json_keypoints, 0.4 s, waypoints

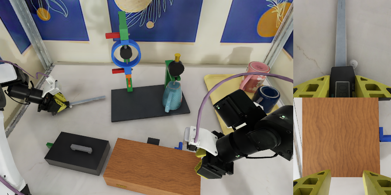R 152 -134 121, 8 48 -88, 98 -19 -1, 35. L 437 379 26, 24 -71 -66, -95 -32 0, 27. Camera -81 -9 606, 70 4 -71, 5 -100 -1
{"right": {"points": [142.3, -191.3, 225.7, 125.2, -129.1, 120.8, 179.3, -139.4, 120.3]}, "left": {"points": [407.3, 463.6, 105.3, 414.5, 371.2, 25.6, 458.6, 386.3, 25.7]}}

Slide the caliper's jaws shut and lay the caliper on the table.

{"right": {"points": [142.3, -191.3, 225.6, 124.8, -129.1, 120.7, 179.9, -139.6, 120.3]}, "left": {"points": [405.8, 462.8, 95.1, 418.3, 373.2, 14.3, 451.6, 384.5, 14.4]}}
